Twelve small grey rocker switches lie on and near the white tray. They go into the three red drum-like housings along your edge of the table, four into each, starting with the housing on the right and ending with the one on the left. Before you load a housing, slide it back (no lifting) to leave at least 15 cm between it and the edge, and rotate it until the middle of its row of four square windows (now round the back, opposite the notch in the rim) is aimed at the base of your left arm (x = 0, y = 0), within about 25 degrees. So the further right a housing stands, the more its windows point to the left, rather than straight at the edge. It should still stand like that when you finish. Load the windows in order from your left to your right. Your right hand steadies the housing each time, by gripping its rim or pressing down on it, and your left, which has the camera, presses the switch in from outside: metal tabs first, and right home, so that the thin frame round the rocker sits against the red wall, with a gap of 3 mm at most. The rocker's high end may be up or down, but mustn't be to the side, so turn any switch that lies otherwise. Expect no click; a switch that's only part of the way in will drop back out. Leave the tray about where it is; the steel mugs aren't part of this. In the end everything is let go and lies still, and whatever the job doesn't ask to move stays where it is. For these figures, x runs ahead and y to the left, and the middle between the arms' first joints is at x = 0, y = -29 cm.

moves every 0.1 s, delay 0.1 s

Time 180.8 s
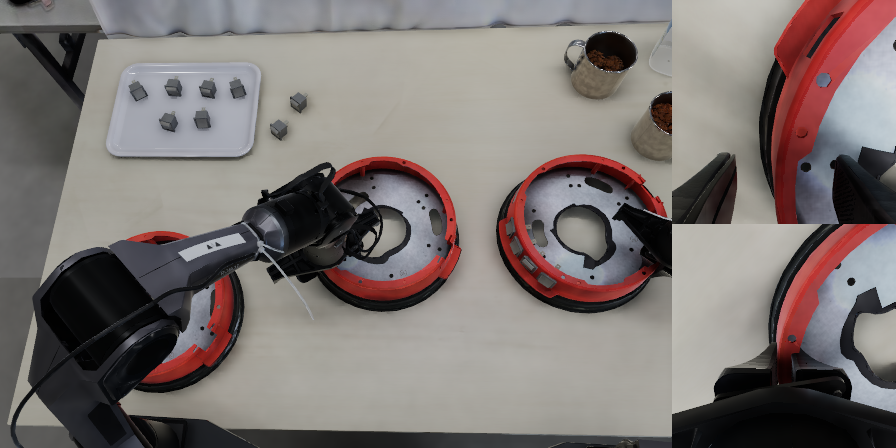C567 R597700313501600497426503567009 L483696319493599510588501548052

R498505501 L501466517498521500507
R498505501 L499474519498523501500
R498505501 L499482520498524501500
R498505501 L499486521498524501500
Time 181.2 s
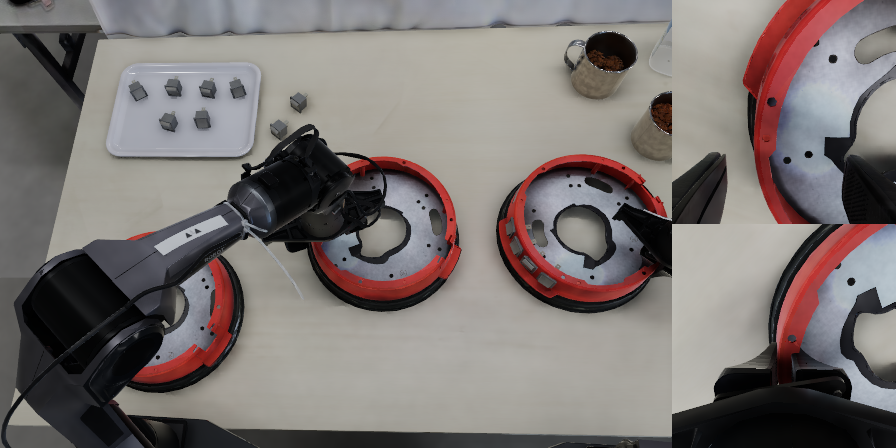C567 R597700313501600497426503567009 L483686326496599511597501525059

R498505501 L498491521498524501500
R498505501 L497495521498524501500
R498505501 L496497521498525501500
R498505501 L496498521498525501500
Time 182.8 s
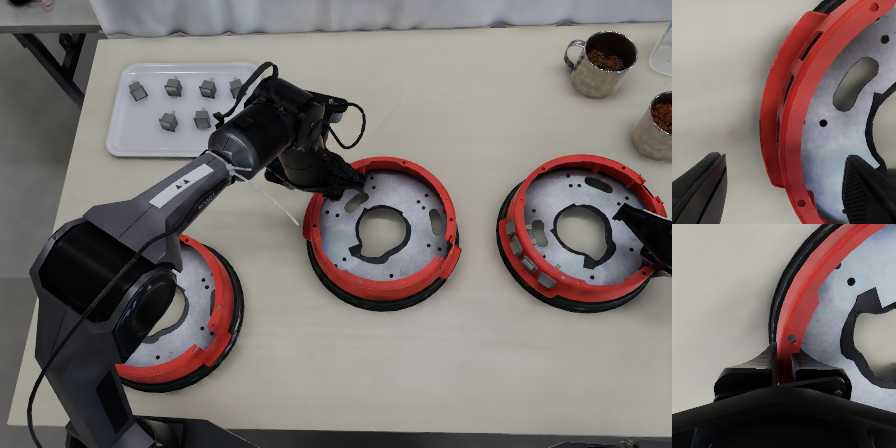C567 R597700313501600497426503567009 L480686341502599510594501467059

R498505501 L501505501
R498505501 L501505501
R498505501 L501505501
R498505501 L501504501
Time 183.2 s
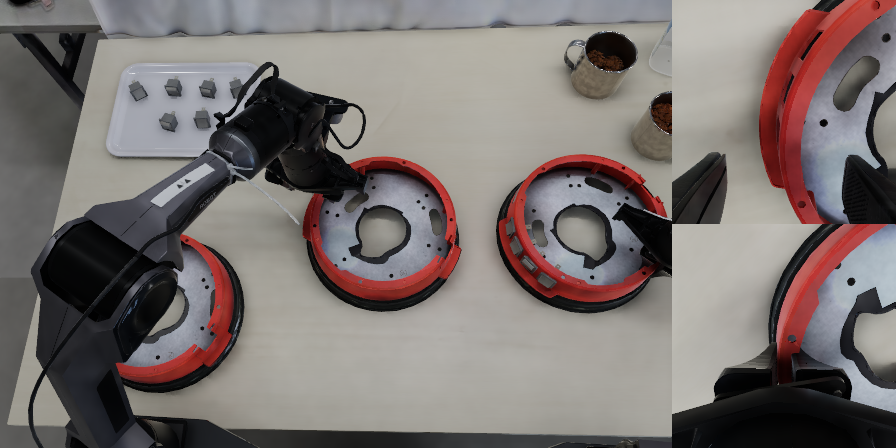C567 R597700313501600497426503567009 L480687341502600509594501467059

R498505501 L501502501
R498505501
R498505501
R498505501
R498505501
R498505501
R498505501 L501514501
R498505501 L502529501501501500500
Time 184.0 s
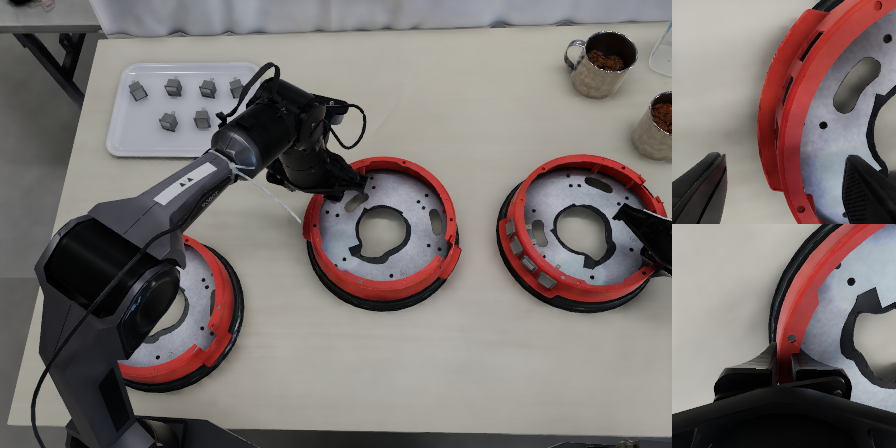C567 R597700313501600497426503567009 L480688341503600509594501467059

R498505501 L502536500500501500495
R498505501 L500536498500501501495
R498505501 L499525498500501501492
R498505501 L499516498500500501492
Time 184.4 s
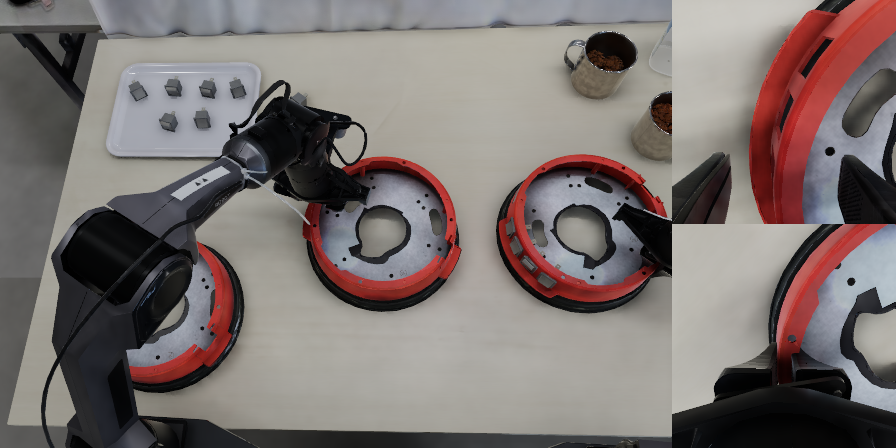C567 R597700313501600497426503567009 L481699342503600509594500466052

R498505501 L499508499500500501492
R498505501 L498504498500500501492
R498505501 L498502498499500501492
R498505501 L497502497499500501492
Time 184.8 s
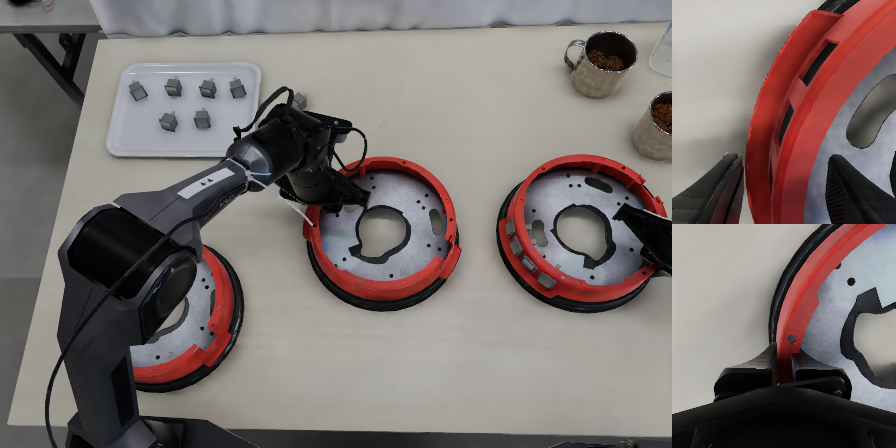C567 R597700313501600497426503567009 L481700342503599510594500466040

R498505501 L497502497499501501492
R498505501 L498502497499500501492
R498505501 L498502497499500501492
R498505501 L498501498500500501492
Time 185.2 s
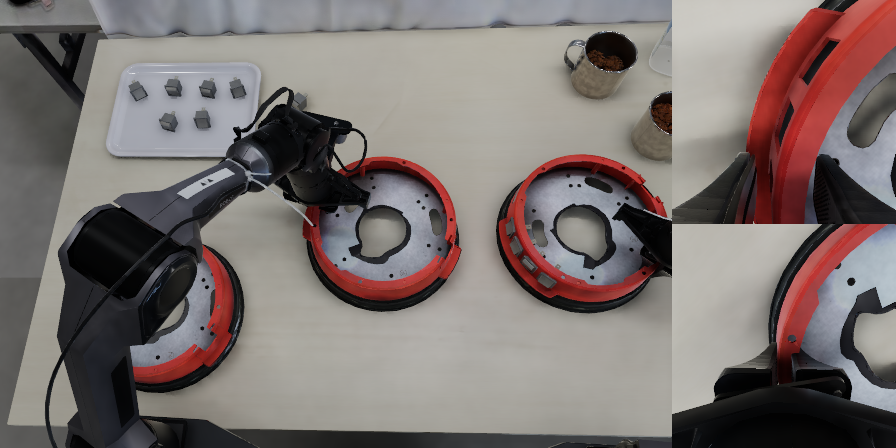C567 R597700313501600497426503567009 L481700342503599510594500466028

R498505501 L498501498500500501492
R498505501 L499500499500500500492
R498505501 L500499500500500500492
R498505501 L500499501500500500492
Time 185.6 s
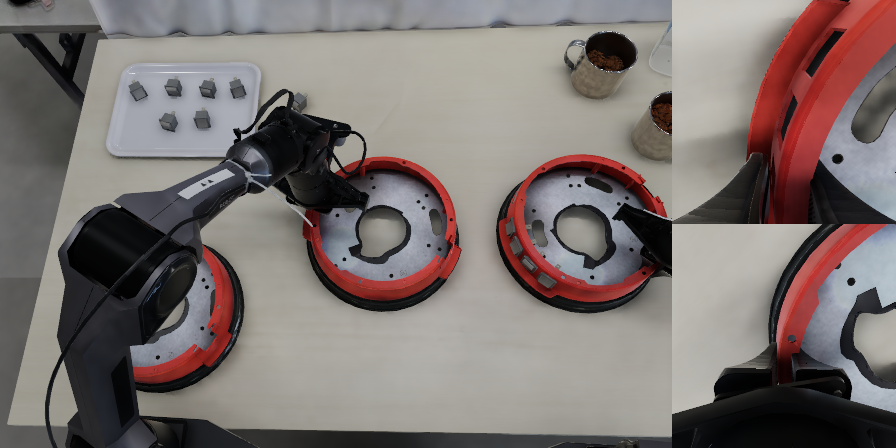C567 R597700313501600497426503567009 L480701341502600509594501466016

R498505501 L500499501500500500493
R498505501 L500499501500500500495
R498505501 L500499501500500500495
R498505501 L501499501500500500495
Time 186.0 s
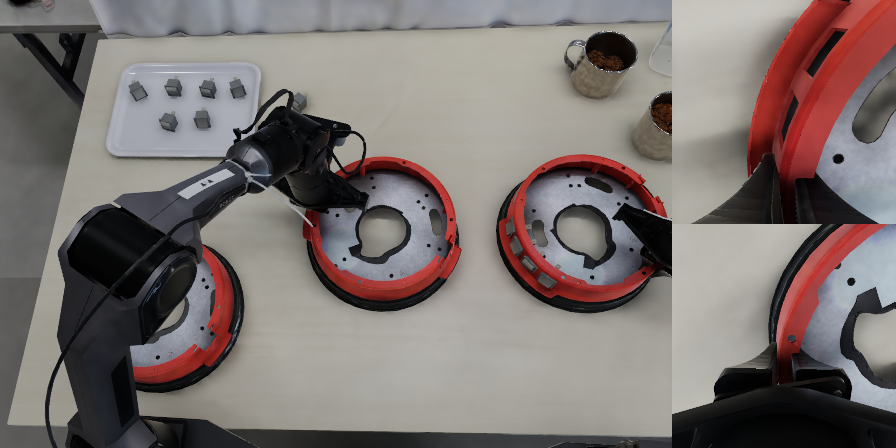C567 R597700313501600497426503567009 L480701341502600509594501466007

R498505501 L501499500500500500495
R498505501 L501499501500499500495
R498505501 L499499494501491500506
R498505501 L497499487501484499500
R498505501 L495500480500477499500
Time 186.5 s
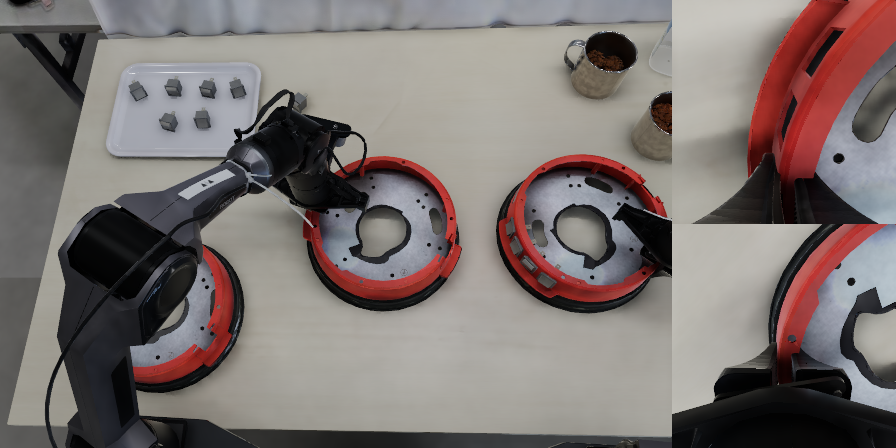C567 R597700313501600497426503567009 L480701340501600509596502471007

R498505501 L496500477500475499500
R498505501 L498500476501475499500
R498505501 L499499476501475499500
R498505501 L501499477501475499500
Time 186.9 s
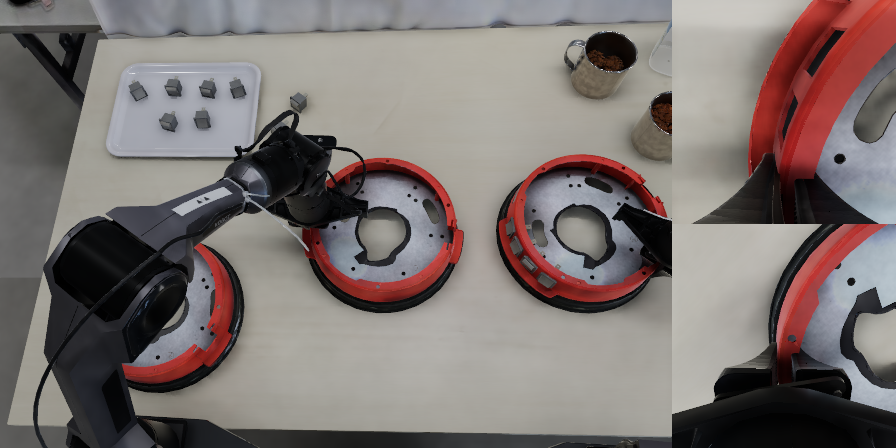C567 R597700313501600497426503567009 L478701332498600509600503497007

R498505501 L502499477501475499500
R498505501 L504499478501475499500
R498505501 L505499478502475499500
R498505501 L506498479502475499500
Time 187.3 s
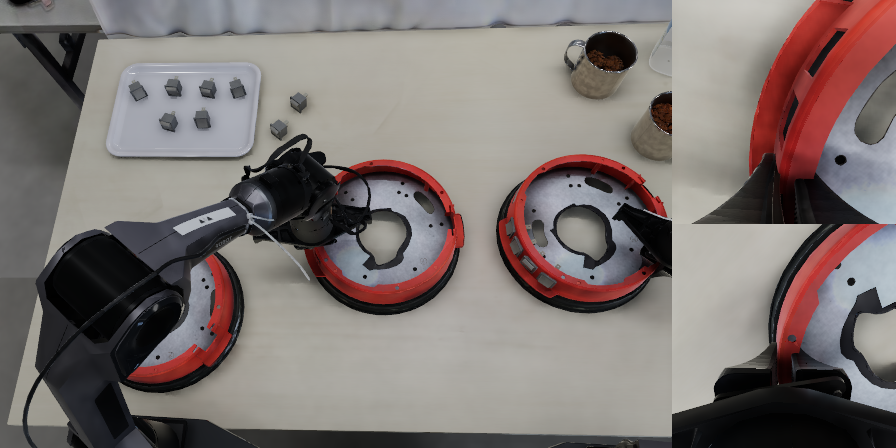C567 R597700313501600497426503567009 L479701325494599509597504523007

R498505501 L507499478501475499500
R498505501 L508499479501475499500
R498505501 L509499479501475499500
R498505501 L510498479501475499500
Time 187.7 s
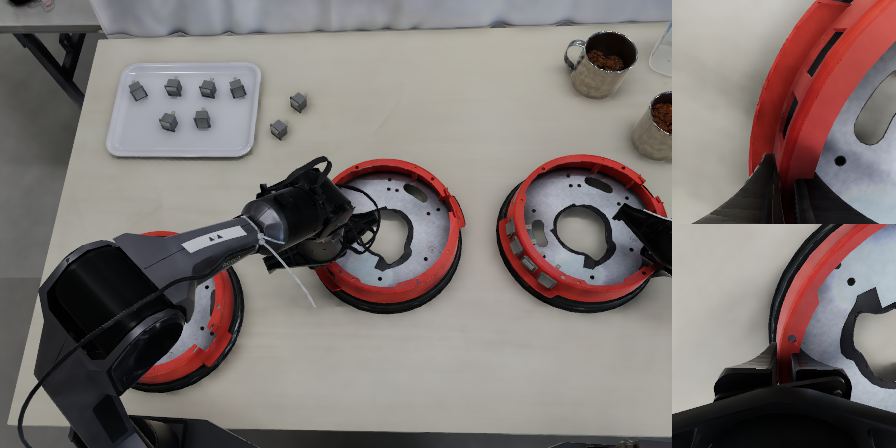C567 R597700313501600497426503567009 L482701319492599509588503548007

R498505501 L510498480500475500500
R498505501 L506498486500482500500
R498505501 L506498489500484500500
R498505501 L507498491500485500500
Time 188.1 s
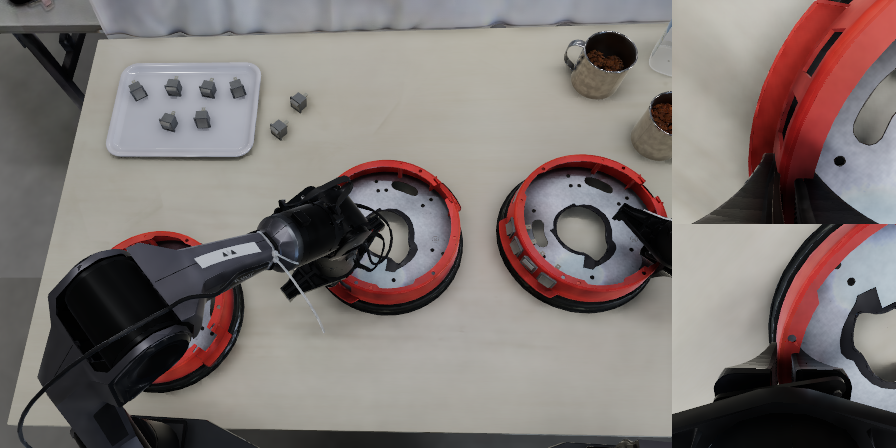C567 R597700313501600497426503567009 L485701314490599508576502565007

R498505501 L507498491501484500500
R498505501 L506498493501488500500
R498505501 L505498494500489500500
R498505501 L506498495500490500500
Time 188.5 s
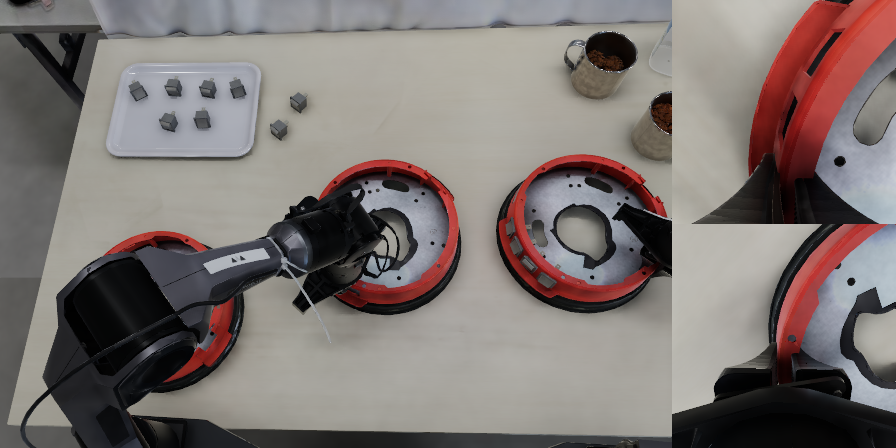C567 R597700313501600497426503567009 L487701311489599507566503575007

R498505501 L507498495500489500500
R498505501 L507498494500488500500
R498505501 L506498494500489499500
R498505501 L504498496500493499500
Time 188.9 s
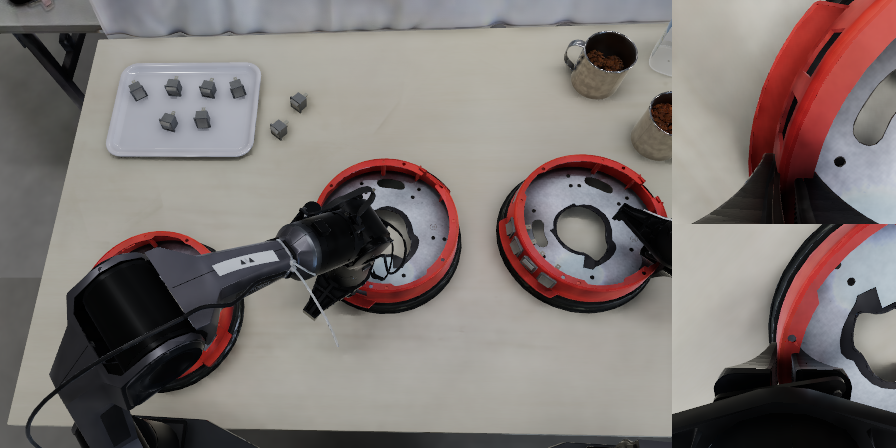C567 R597700313501600497426503567009 L489701310488599506558503581007

R498505501 L503498497500496499500
R498505501 L502498498
R498505501 L502498499
R498505501 L502498499
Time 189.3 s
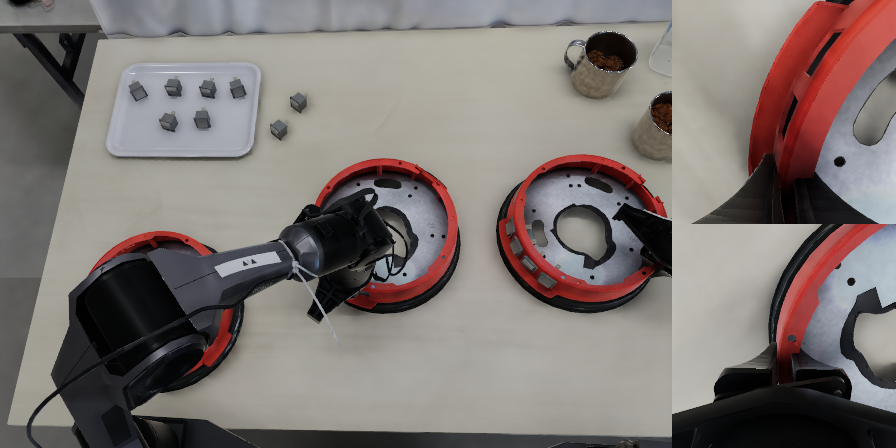C567 R597700313501600497426503567009 L489701310488599506557502582007

R498505501 L502498499
R498505501 L502498499
R498505501 L501498499
R498505501 L501498499
R498505501
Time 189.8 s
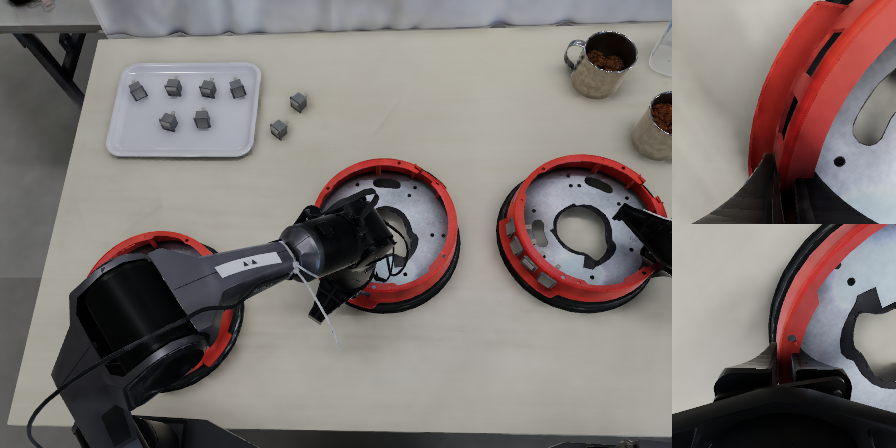C567 R597700313501600497426503567009 L490701310488599506556502583007

R498505501
R498505501
R498505501
R498505501 L500499500500500500540
R498505501 L500499500500500500540
R498505501 L499501500500501501530
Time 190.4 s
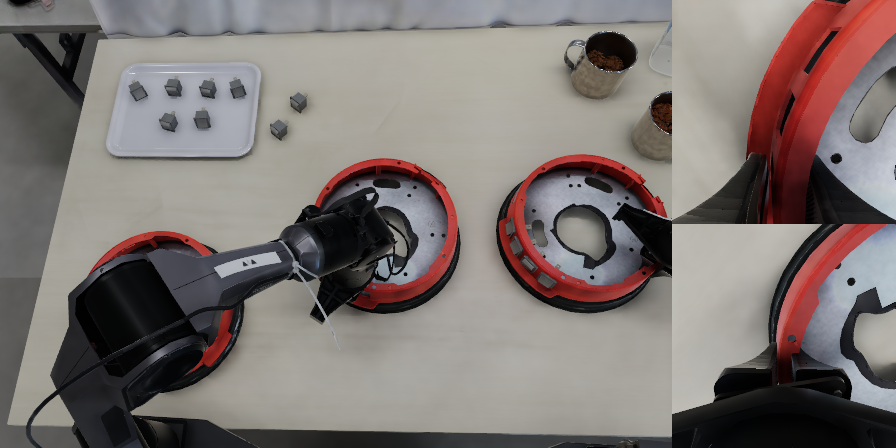C567 R597700313501600497426503567009 L491700310489599506554501584040

R498505501 L497503499500501502510
R498505501 L497503499
R498505501 L498503498
R498505501 L498503499
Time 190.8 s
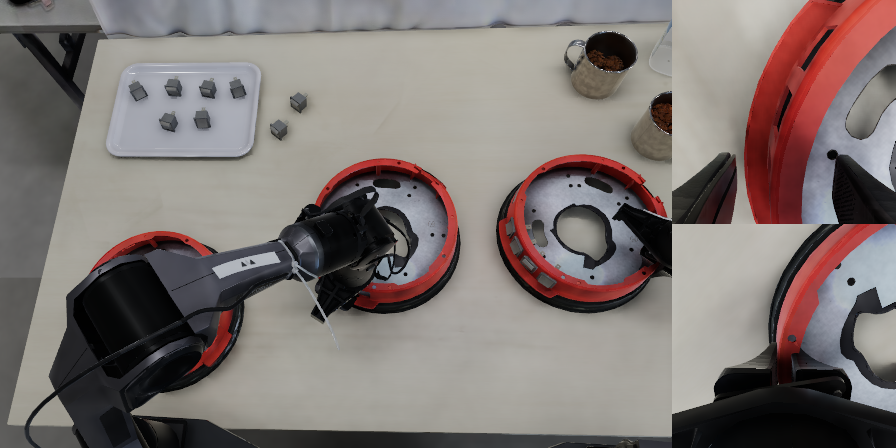C567 R597700313501600497426503567009 L491700310489599506555501584049

R498505501 L498503499
R498501501500502501508 L499492500
R498497501 L500480501
R498498501500502501514 L502468508499507499500
R498498501 L505460517499514495500
R499497501501500501496 L505469515499513495500
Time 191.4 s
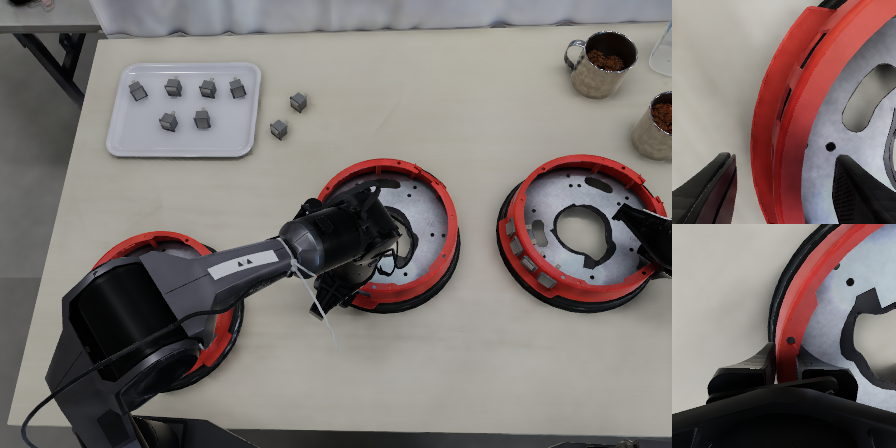C567 R597701313500600496428503569021 L491693311488599506560502580049

R500495501501499500529 L503478519499515495500
R500495501501499500534 L502485523499517494500
R500488501500499500523 L503488528499521493495
R500482501 L502491532500523492495
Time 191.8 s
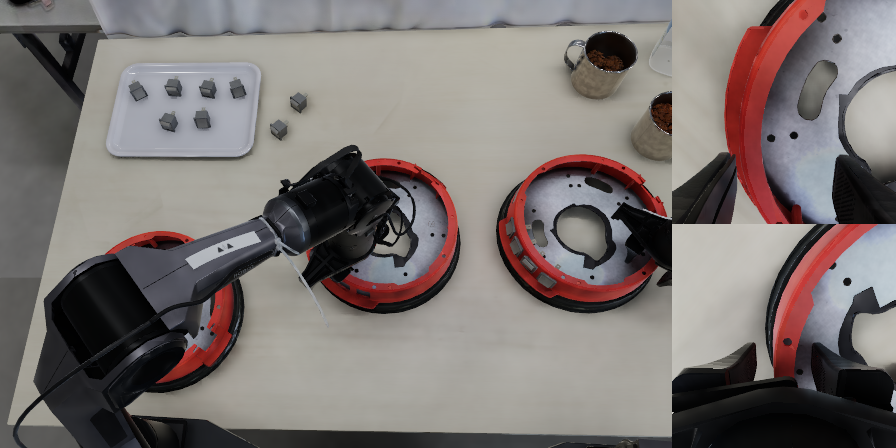C567 R597701313500600497428502570050 L491687318495600506574500568047

R500468504501498499500 L501495534502523493500
R499457505 L501499535503524493500
R499465504 L502500525502516495500
R494467509503496498500 L502500525503515495500
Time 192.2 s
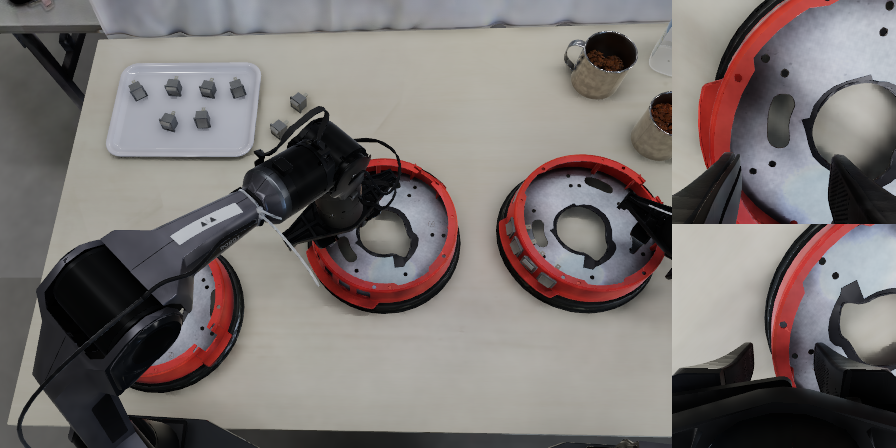C567 R597692315500600498428502569050 L490686327501600506588496548045

R489466514504494497500 L501500527503515494500
R489466516505494497500 L502500526504515494500
R482472519505492496506 L500500527505514495500
R476479521505490495506 L498500528505514495500
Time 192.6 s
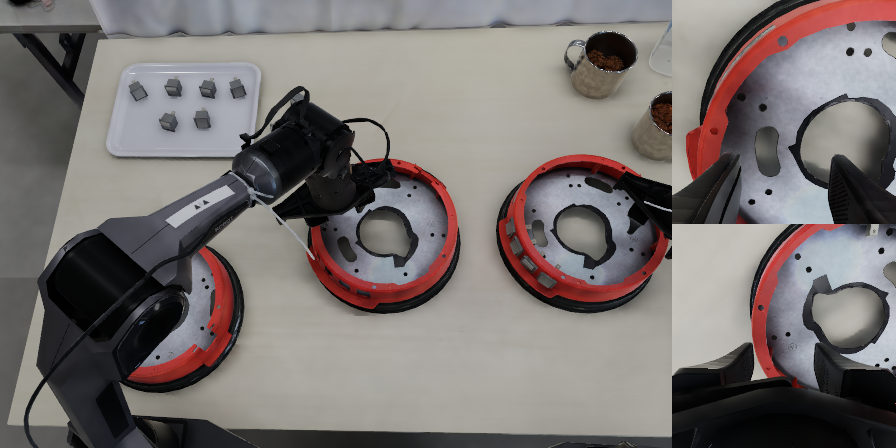C567 R592684320502600502424500565053 L489687333506600507594492534045

R472483523505489495500 L498500528505515495500
R468485522505489495500 L497500529506515495500
R466488520505489495500 L496500529506515496500
R465491518505489496500 L496501529506515496500
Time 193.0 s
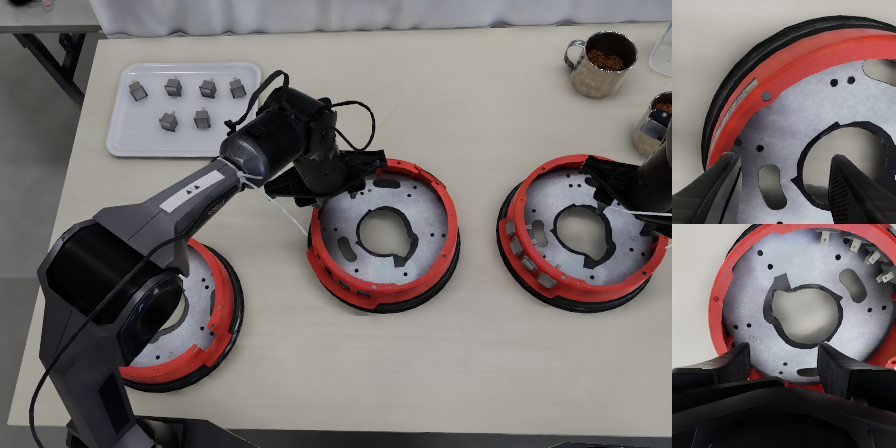C567 R580681326505600507416500554055 L487687340511599509598488517045

R464493515504488496500 L494501529507515496500
R463494514504488496500 L492501530508515496500
R463495514504489496500 L492501530508515496500
R462495512505489497500 L491501530508515497500
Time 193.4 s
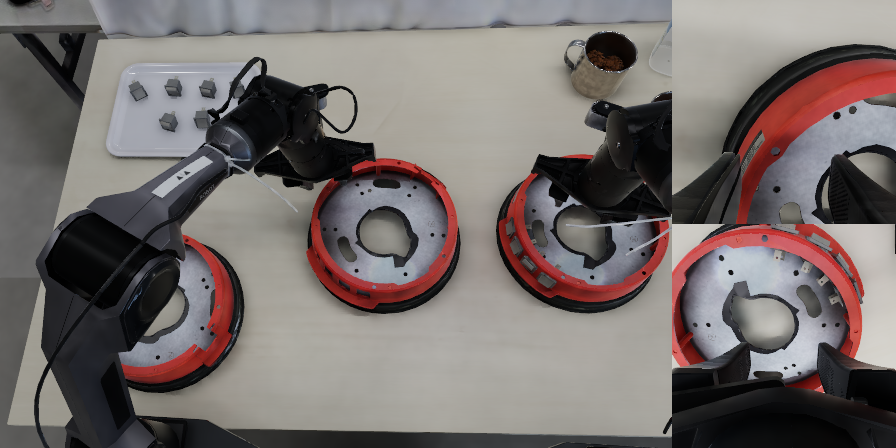C567 R567681329507599510410502543055 L483688347515598512599485499045

R460496510505489497500 L490501530508515497500
R461496509505489498500 L490501529508515498500
R460496507505489498500 L488502530509515498500
R460496505505489498500 L487502530509515498500
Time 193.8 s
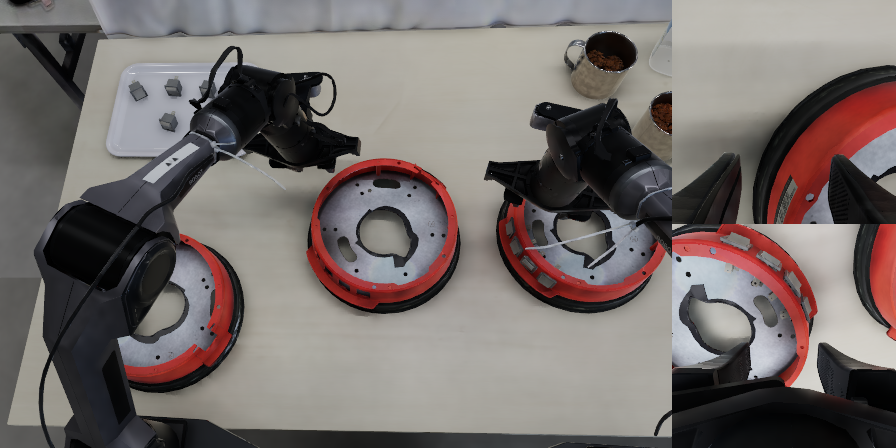C567 R553681330507599515405502531055 L479690354518597514597485481045

R460497504505489498500 L486502529509514498500
R460499502505489498500 L485503529509514499500
R459501501505489499500 L483503529510514500500
R460501500505490499500 L483503529510514500500
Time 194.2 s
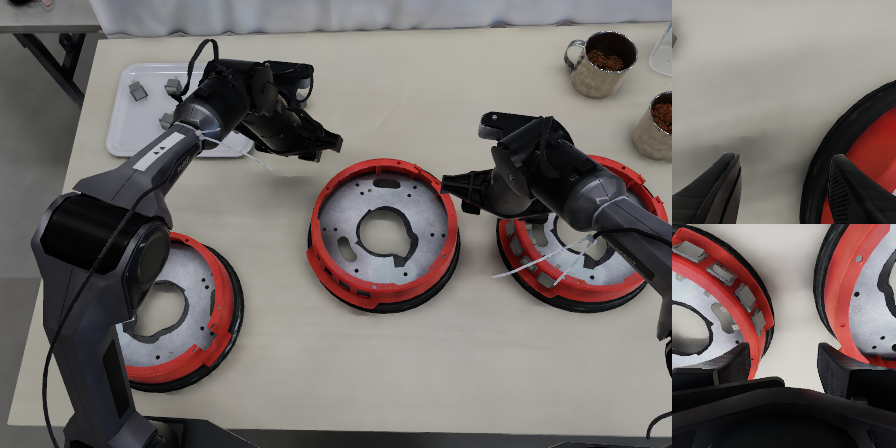C567 R539683329506598519402503519055 L474692361521596517592487464045

R469507501504492499500 L479504532511516500500
R478512501504494500500 L476506534512517501500
R489509503503496500500 L481504527510512500500
R496505502502498499500 L482505524510511501500
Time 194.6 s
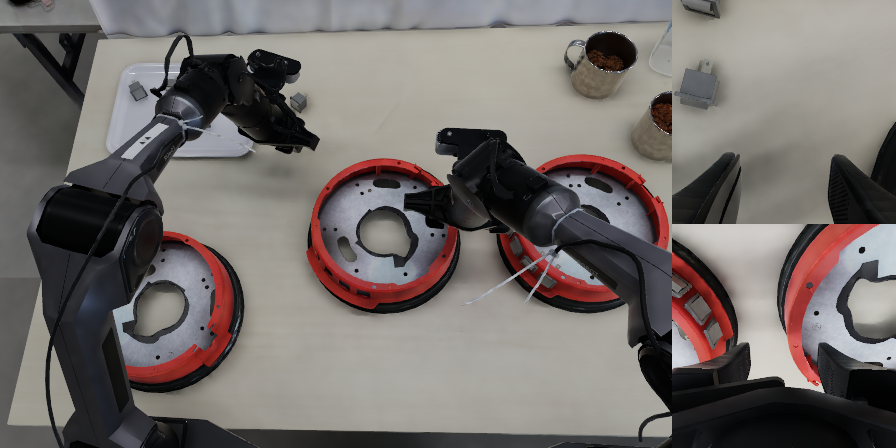C567 R530686328504597522401501512055 L466695368523595522584492447045

L484505523509509501500
R502499501 L485505522509510501500
R502498501 L486505520508508500500
R502498501 L489502517506505500500
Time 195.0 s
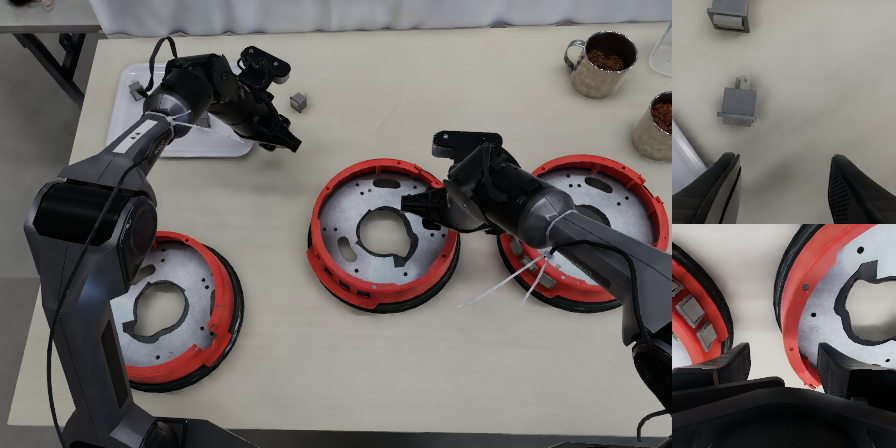C567 R530687328505597522401502512055 L462698372524594524578497437045

R501499501 L492502514506503499500
L494504512505502499500
L495505511504501499500
L495508509503501500500
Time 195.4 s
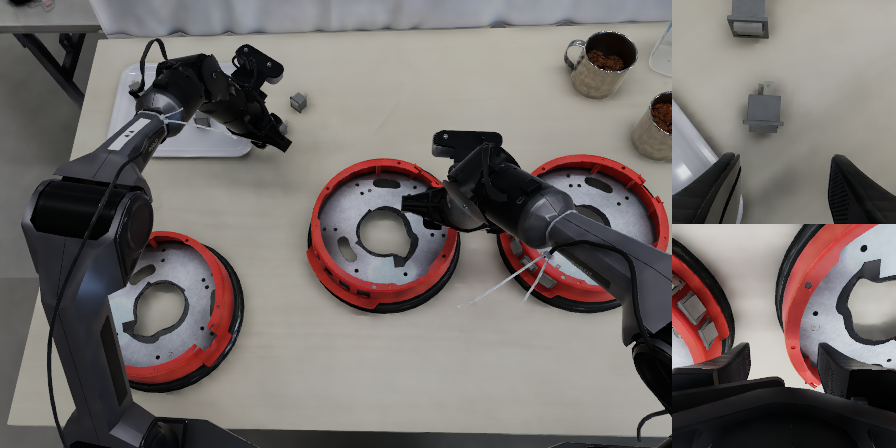C567 R530687328505597523401503511055 L460699375525593527575499434045

L494508508503500500500
L494507509504500499500
L495505508503500499500
L496503507
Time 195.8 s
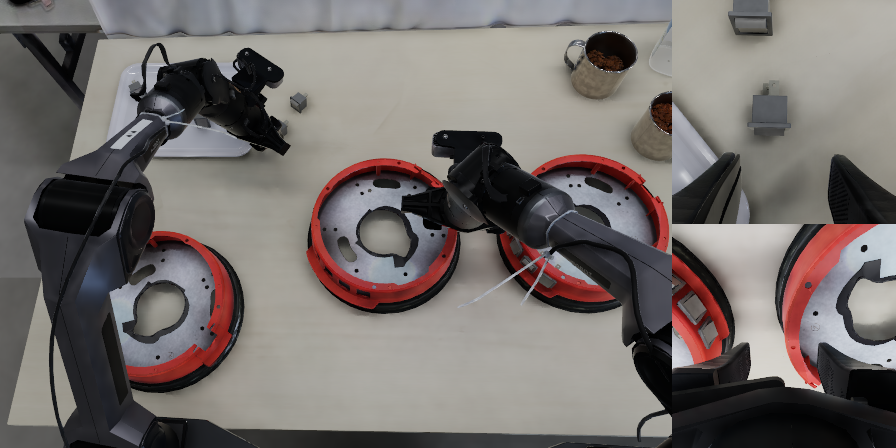C567 R530687328505597523401503511055 L459701375524593527574500433045

L497502506
L497500506
L497499506
L498499505
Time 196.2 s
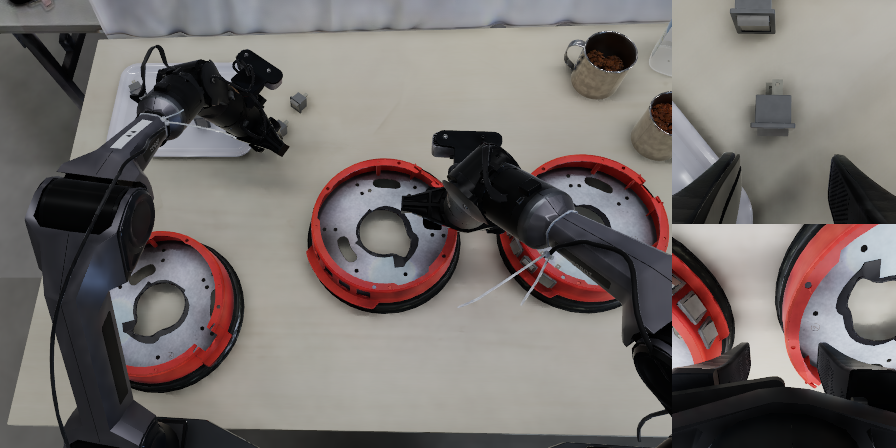C567 R530687328505597523401503511055 L458702376525593528574500433045

L499500504
L500500502
hold
hold
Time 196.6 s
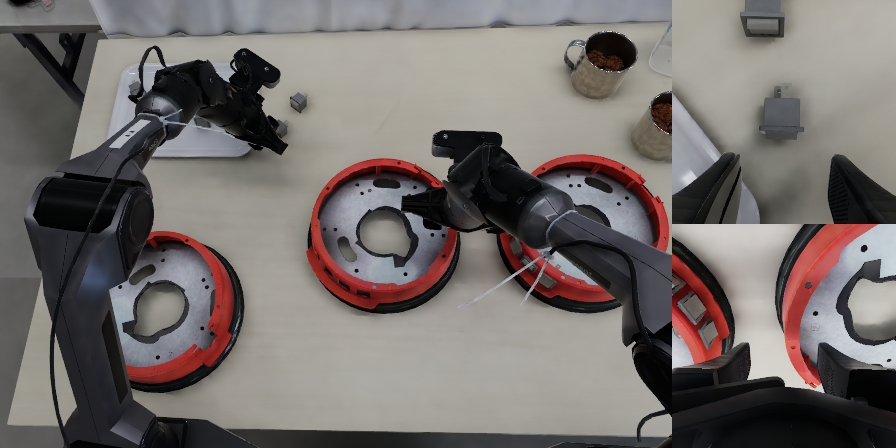C567 R530687328505597523401503511055 L458702376525593528574500433045

hold
R500508501 L502504504499501501500
R500516502 L505509506497501502500
R501523502 L506515505496501502494
R501526502 L503518501496500502494
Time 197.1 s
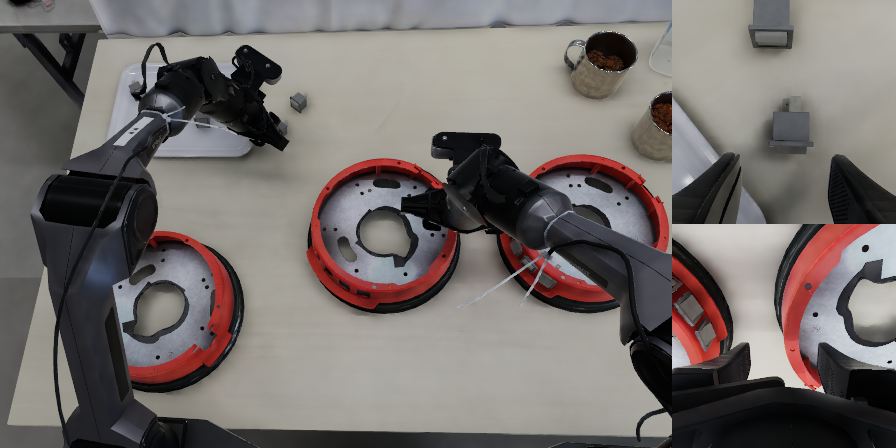C567 R530690328505597523401503511055 L458704380525593528574501433042

R501521502 L504515498
R501518502 L504511497
R501515503 L504507498
R501515502 L504506499
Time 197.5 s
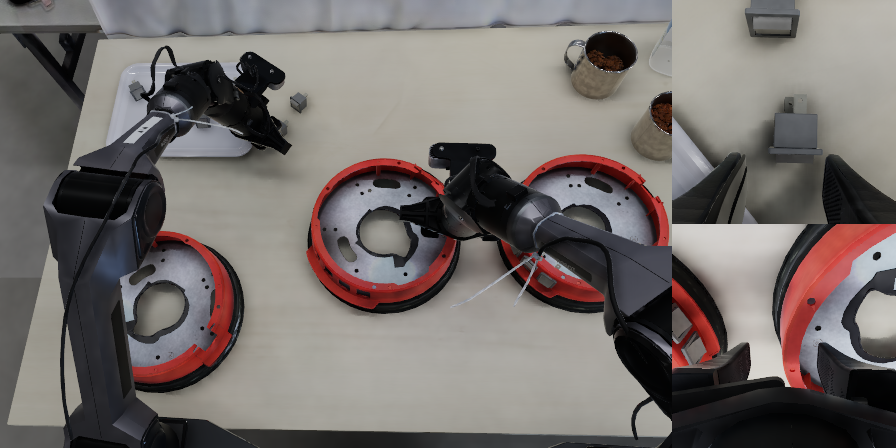C567 R530695329505597523401503510055 L458709379524594526575499433040

R501512501 L504504499
R501510501500501500485 L503503499
R501509501500501500485 L504502498
R502507501500501500460 L503501498
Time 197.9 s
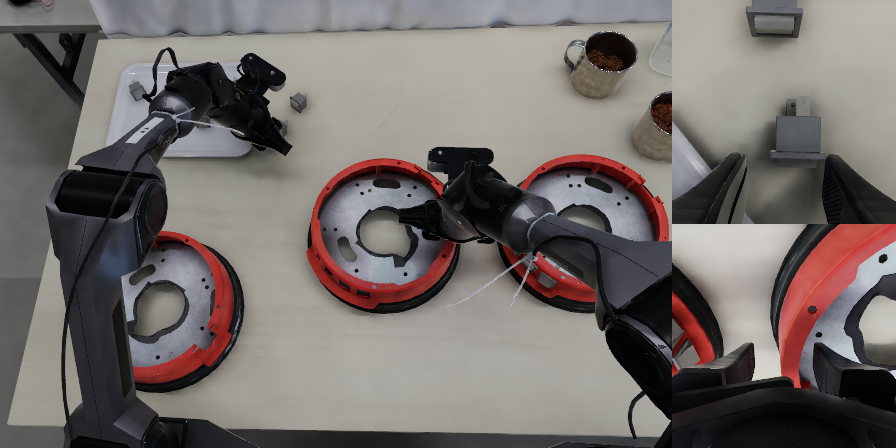C567 R530698329505597524401503511042 L458709379524594526575500434040

R502506500499500500460 L504501498
R501504500499500500473 L504501498
R502504500499501500492 L503501498
R502504500499501500492 L501501499
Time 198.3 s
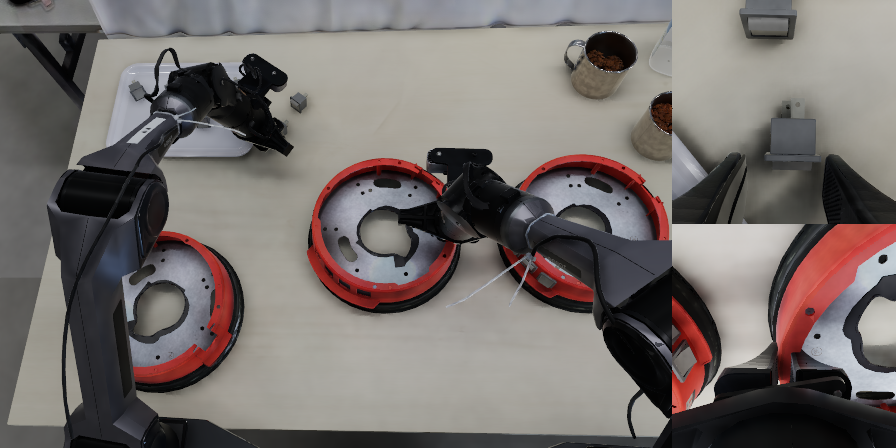C567 R530698329505597524401502510009 L459709379524594526574500433040

R502504500499501500492
R502504500
R502504500
R502505500
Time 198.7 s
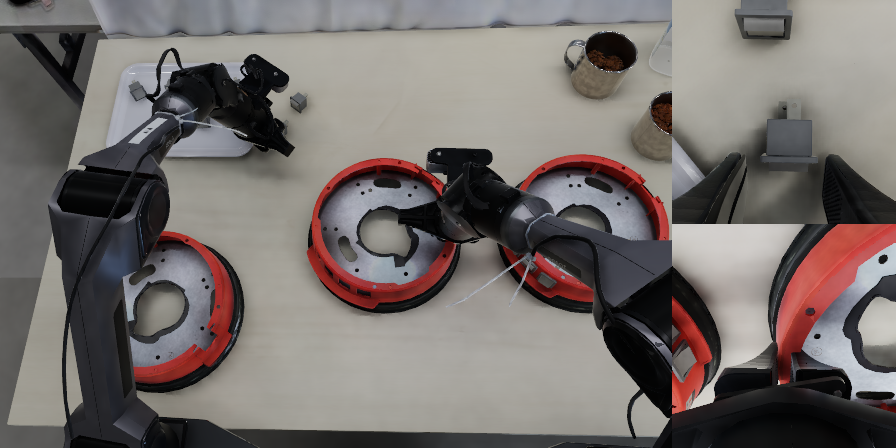C567 R530698329505597524401502510009 L459710379523594526574500433040

R502507500
R502509500
R502511500
R502511500
R502510499
R502510499
R503511498
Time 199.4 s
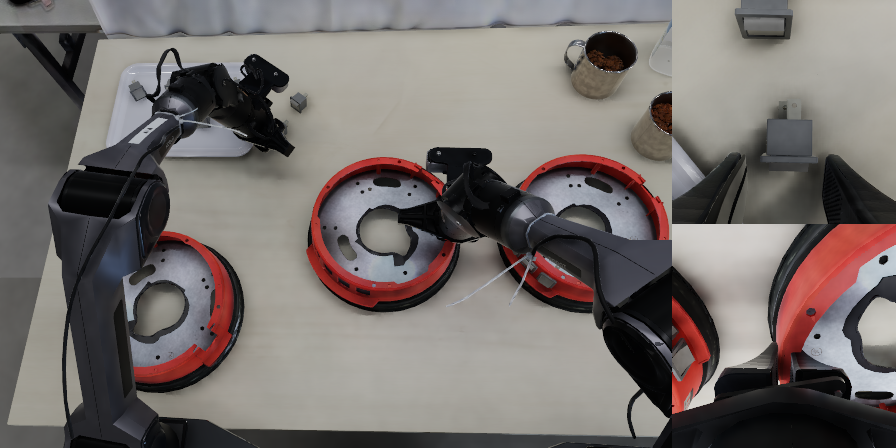C567 R530698330504597525400502509008 L459710379523594526574500433040

R503510498
R503510498
R503510498
R502510498
R503511498
R503510498
R503510498
R503510498
R502510498
R503510498 L500500500500500500494
R503510498 L500500499500501500494
R503510498 L500500500500500500488
R503510498 L500500500500500500488
R503510498 L500500500500500500488
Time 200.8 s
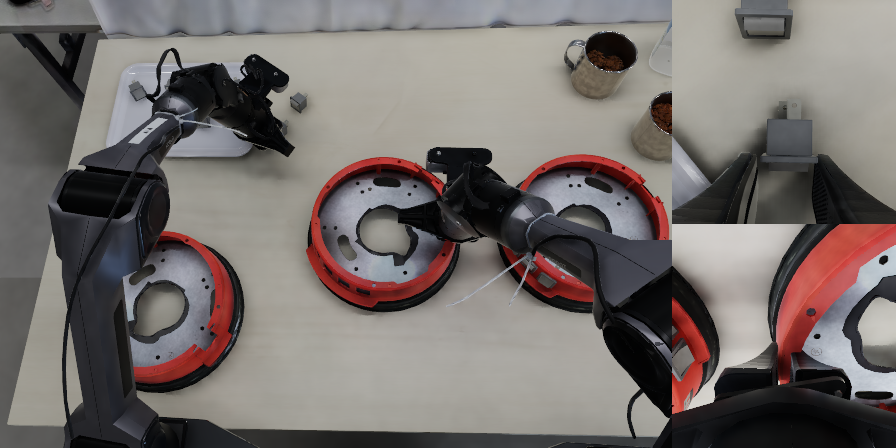C567 R530698330504597525400502509008 L459710379523594526574500433025

R503510498 L500500500500500500488
R503510498 L500500500500500500494
R503510498 L500500500500500500494
R503510498 L500496500500500500494
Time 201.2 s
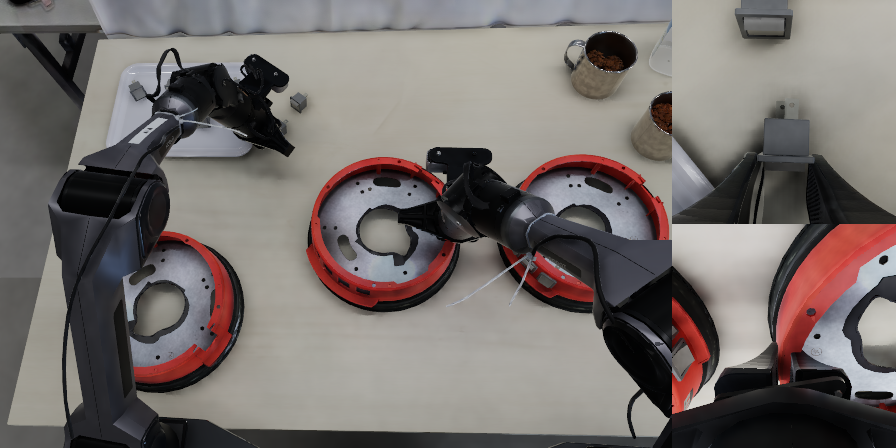C567 R530698330504597525400502509008 L459710379523594526574500433024

R503510498 L500491500500501500504
R503511498 L501480496
R503510498 L502469492500503500500
R503510498 L505464481500506499500
R503510498 L508465470500509499500
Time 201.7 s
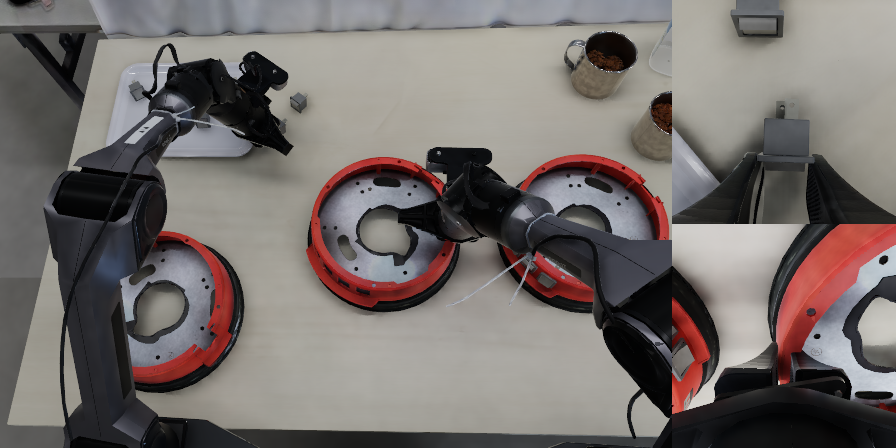C567 R530698330504597525400502509008 L459704377524594525573499432024

R503510498 L510471462500512500500
R503510498 L512478458499513499500
R503510498 L511481456499513499500
R503510498 L510483456500513498500
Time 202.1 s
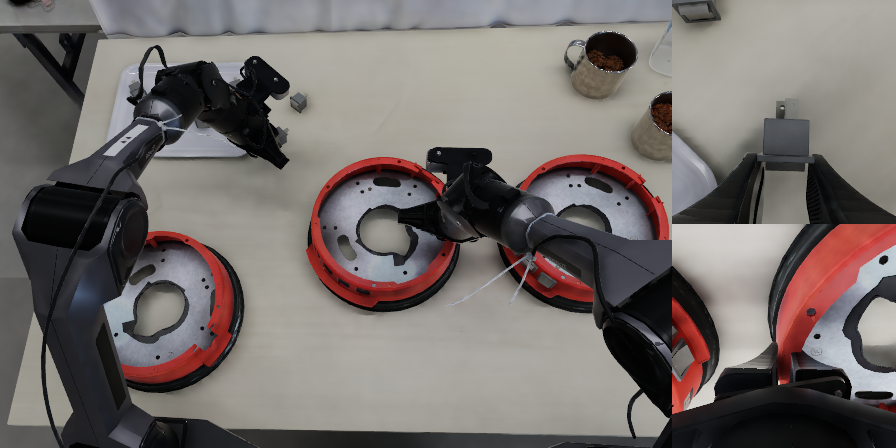C567 R530698330504597525400502509008 L462697364527594520564499423024

R503510498 L509485455500513498500
R503510498 L508486456501513498500
R503510498 L508486457501512498500
R503510498 L506488458501511498500
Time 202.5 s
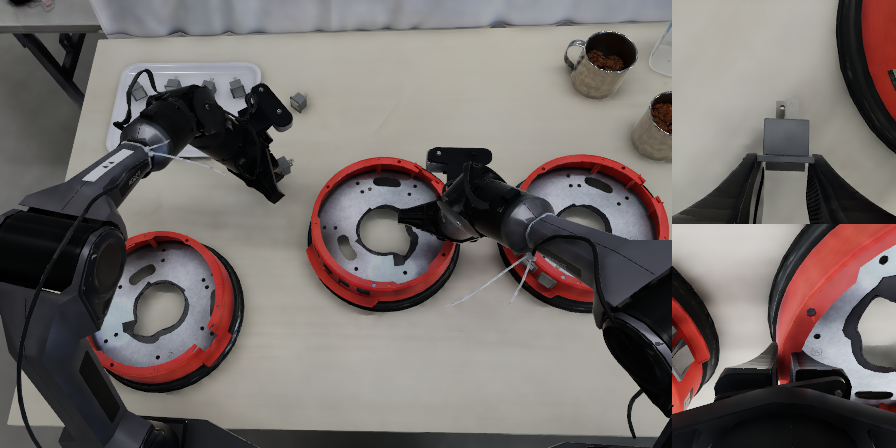C567 R530698330504597525400502509008 L464693349530594515552497415024

R503510498 L505489457502511498500
R503510498 L505491457502511498500
R503510498 L504493457502511498500
R503510498 L503495457502511498500
